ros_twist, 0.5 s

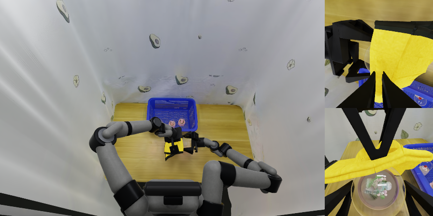R 336 -74 158, 7 96 -26, 100 -8 -1, 76. L 337 -53 209, 3 -44 -90, -8 90 -44, 8. Camera -114 26 1293, 52 1 -85, 1 -100 -1

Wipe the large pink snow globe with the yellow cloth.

right_twist: {linear: {x: 0.000, y: 0.003, z: 0.002}, angular: {x: 0.00, y: 0.00, z: 0.00}}
right_gripper: {position: 0.035}
left_twist: {linear: {x: 0.033, y: -0.001, z: -0.002}, angular: {x: -0.01, y: 0.00, z: 0.00}}
left_gripper: {position: 0.000}
